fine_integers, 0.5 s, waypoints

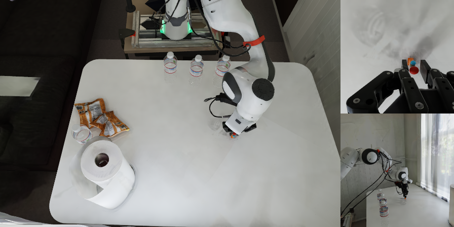R 647 241 40, 0 0 -100, 1 100 0, 26. Camera 1000 -37 924, -45 0 -89, 1 100 0
64667,24127,3965,-107,-31397,-69,2598

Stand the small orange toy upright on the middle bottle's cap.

64602,23997,5194,-69,-31468,24,0
